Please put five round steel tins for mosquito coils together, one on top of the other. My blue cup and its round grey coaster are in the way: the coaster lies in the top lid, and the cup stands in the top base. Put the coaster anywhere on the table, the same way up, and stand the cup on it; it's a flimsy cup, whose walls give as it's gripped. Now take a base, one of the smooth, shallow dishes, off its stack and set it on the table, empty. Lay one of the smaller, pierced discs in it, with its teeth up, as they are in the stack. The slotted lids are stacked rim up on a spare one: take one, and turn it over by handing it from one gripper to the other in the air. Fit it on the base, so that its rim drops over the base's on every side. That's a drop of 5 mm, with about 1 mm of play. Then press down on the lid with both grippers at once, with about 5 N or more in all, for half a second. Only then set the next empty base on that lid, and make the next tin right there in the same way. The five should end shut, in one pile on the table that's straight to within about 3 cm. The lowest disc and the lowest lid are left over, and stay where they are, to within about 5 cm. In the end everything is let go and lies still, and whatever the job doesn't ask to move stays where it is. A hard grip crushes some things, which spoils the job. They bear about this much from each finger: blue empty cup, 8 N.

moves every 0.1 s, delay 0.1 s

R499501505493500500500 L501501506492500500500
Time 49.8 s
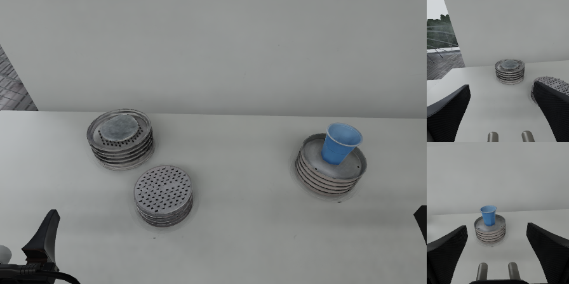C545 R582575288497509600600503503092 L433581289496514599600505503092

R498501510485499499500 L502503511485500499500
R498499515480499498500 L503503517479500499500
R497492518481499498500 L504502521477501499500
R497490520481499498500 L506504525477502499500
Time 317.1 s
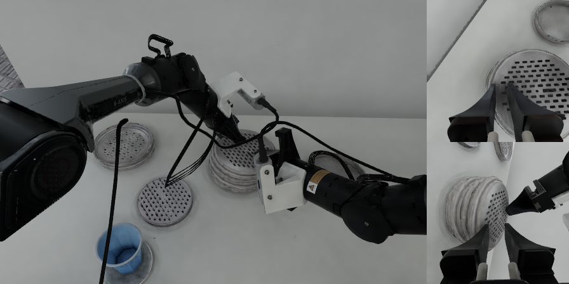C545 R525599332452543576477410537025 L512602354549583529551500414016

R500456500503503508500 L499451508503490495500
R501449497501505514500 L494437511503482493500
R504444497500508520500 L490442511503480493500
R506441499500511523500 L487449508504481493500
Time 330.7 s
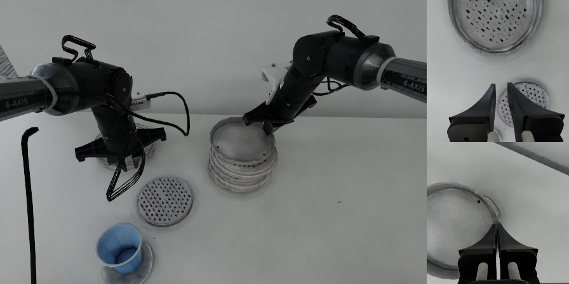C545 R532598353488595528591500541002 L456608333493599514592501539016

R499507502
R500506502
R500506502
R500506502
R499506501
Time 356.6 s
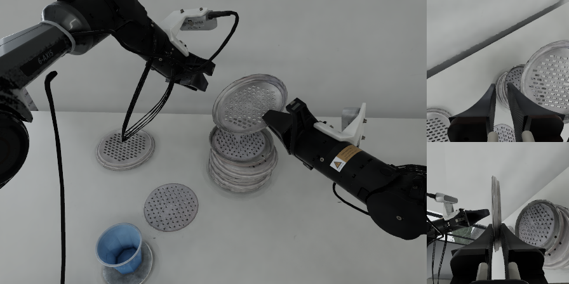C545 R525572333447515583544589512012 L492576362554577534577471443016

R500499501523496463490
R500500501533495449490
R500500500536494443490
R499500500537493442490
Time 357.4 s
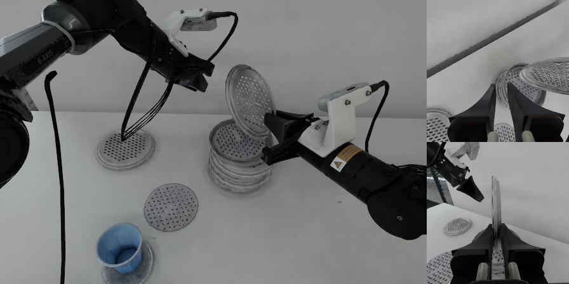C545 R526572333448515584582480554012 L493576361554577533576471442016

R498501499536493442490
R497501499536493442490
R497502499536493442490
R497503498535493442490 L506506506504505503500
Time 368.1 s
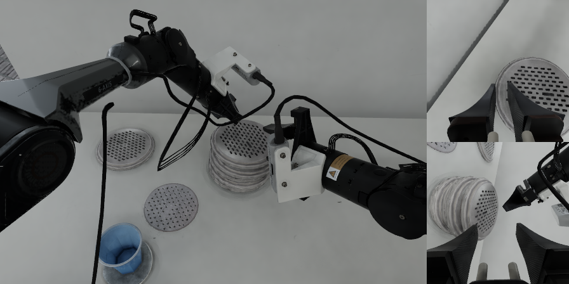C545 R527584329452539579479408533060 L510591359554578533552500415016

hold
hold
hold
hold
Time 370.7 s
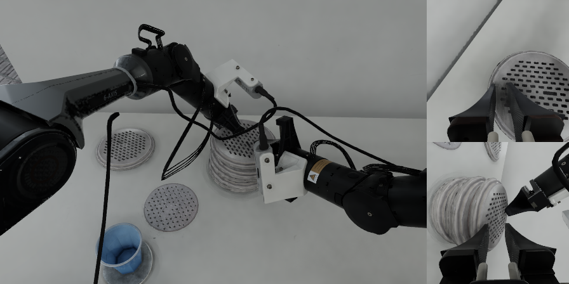C545 R524593334452541578479409535025 L511596357552579533552501415016

R502508498497500498500 L499509496497501501500
R502507498 L499508497
R502507498 L499508497
R502507498 L499507498
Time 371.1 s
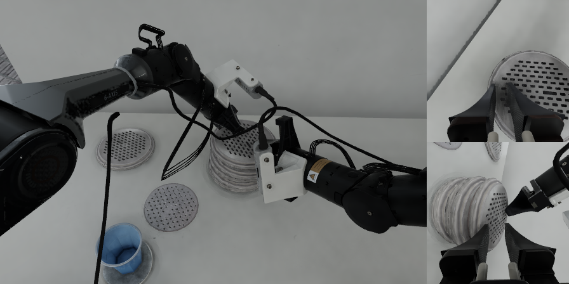C545 R524593334452542577478409535025 L511596357552579532552501415016

R502507498 L499506498
R503507498 L499506498
R502507498 L499506498
R502507498 L499506499
R502507498 L499506499
R502506498 L499506498
R502506498 L499506498
R502506498 L499506499
R502506498 L499506499
R502506498 L499506499
R501486501501501501500 L501486502501499499500
R499466503504501503500 L503466505503498497500
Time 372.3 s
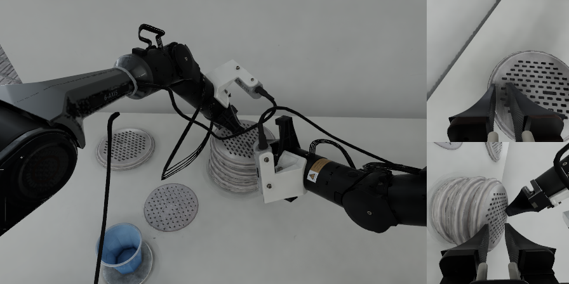C545 R524593334452542577478409536025 L511596357552579532552501414016

R508450495509501505500 L498451509507497495500
R516434489515502509500 L494436513513496493500
R522436500517505510500 L481437521515493493500
R525447513516508509500 L469440526515490493500
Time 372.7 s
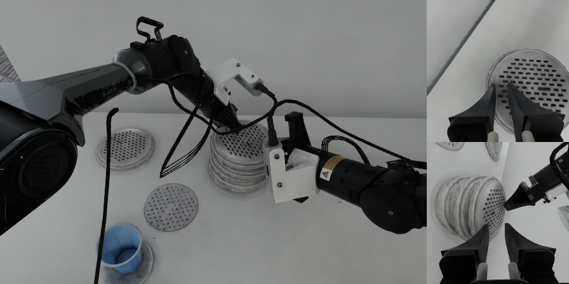C545 R529585330453541578479409535025 L510592356551580531551500414016

R522459520513508507500 L467448526514490494500
R523463522513508507500 L464456525512490495500
R523462523514508506500 L465460524512490496500
R521461523514508506500 L467461523512490496500
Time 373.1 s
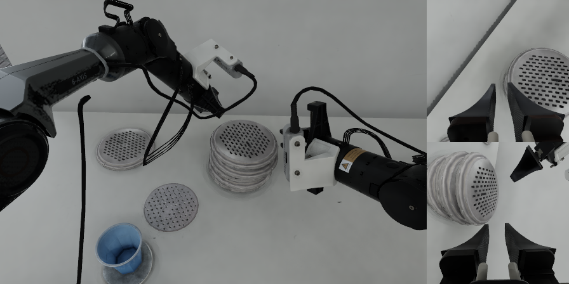C545 R538584335461540583483408536025 L498588361549579537558502419016

R513462518514505506500 L477462519512492495500
R509462517514504506500 L481462518512493495500
R509462517514504506500 L483462518512493496500
R508462517514504506500 L484462518512493496500
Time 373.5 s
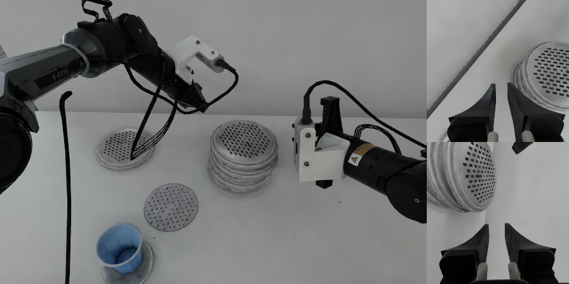C545 R543584338466539585486408537025 L491587364547579540562503422016

R507461516514503506500 L485462517512493495500
R505461515514503505500 L487462517512493496500
R504461514514502505500 L488462516512494496500
R503462513514502505500 L490462516512494496500
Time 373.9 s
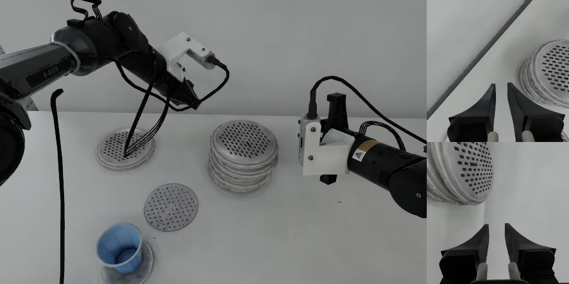C545 R546583340468539587487408536025 L487587365545579542564504424016

R503463513514502505500 L489462516512494496500
R503462513514502505500 L489462516512494496500
R502461512514502505500 L491462515512495496500
R500461511514501505500 L494462514512495496500
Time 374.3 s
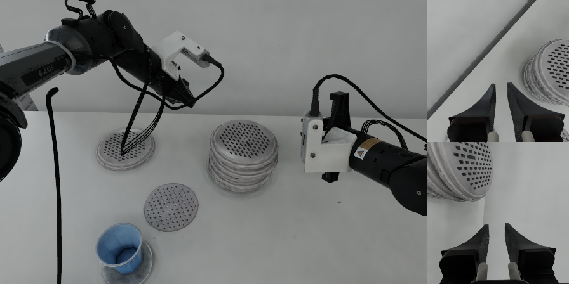C545 R548583341470538587488408536025 L484586366545579543566504425016

R499462510514500504500 L497463513512496496500
R498463509514500504500 L498462512512496496500
R497463509514500505500 L498462512512496496500
R497463509514500505500 L498463512512496496500
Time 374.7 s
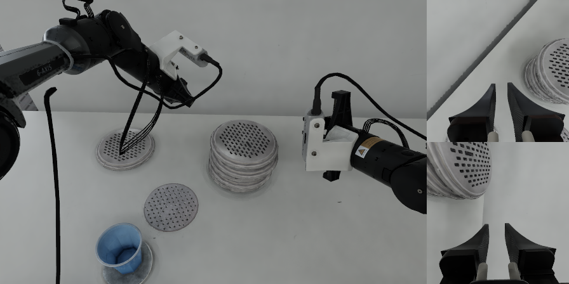C545 R548581342470536588489407534025 L484584367545577546567506426016

R497467507512500504500 L499468511510497496500
R498475505509500503500 L499479508507498497500
R499483502506500502500 L500489505504499499500
R500491501504500501500 L500496502
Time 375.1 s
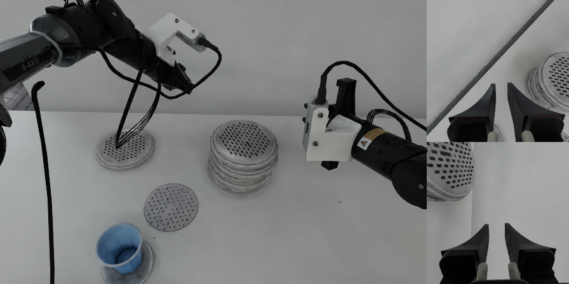C545 R547575344469528591492404527025 L483578370546572552569509428016

R500497500
hold
hold
R500502499
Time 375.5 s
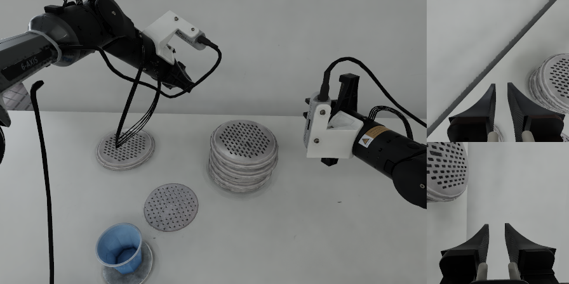C545 R547574344469525592492403524025 L483577370546572552569509428016

R500502499
R500502499
hold
hold
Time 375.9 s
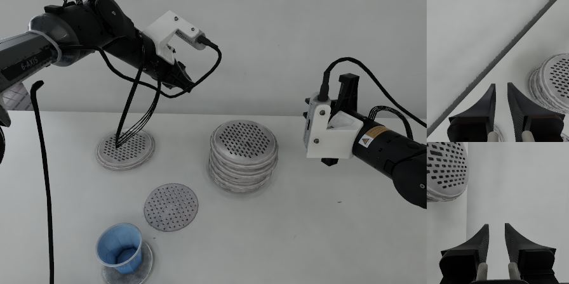C545 R547574344469525592492403524025 L483577370546572553569509428016

hold
hold
hold
hold
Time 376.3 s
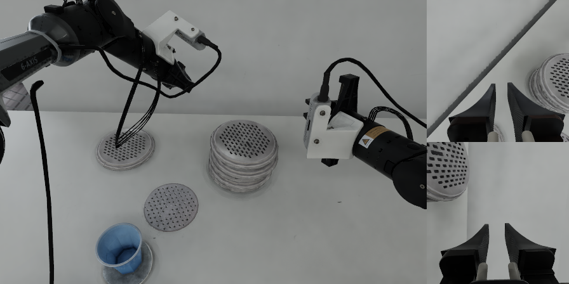C545 R547574344469526591492403524025 L483577370545572553569509428016

hold
hold
hold
hold
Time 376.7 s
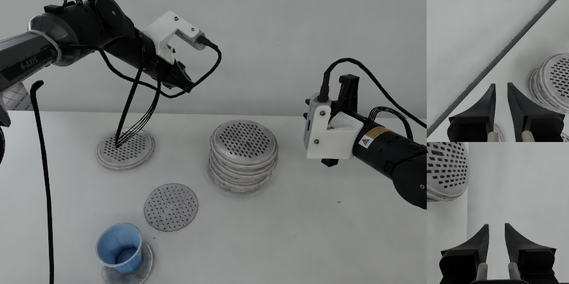C545 R547574344469526591492403525025 L483577370545572553569509428016

done
